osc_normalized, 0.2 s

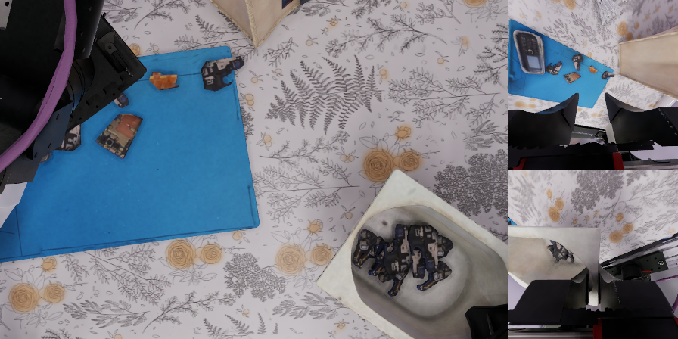R 137 -271 132, 42 1 -91, -55 -79 -26, 12. L 400 150 183, 38 5 -93, 55 -81 18, 53. Camera 307 1 849, -1 -1 -100, 0 -100 1

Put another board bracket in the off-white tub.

[0.000, 0.000, 0.000, 0.000, 0.000, 0.000, 1.00, 0.068, 0.098, -0.369, 0.083, 0.074, 0.149, -0.31]
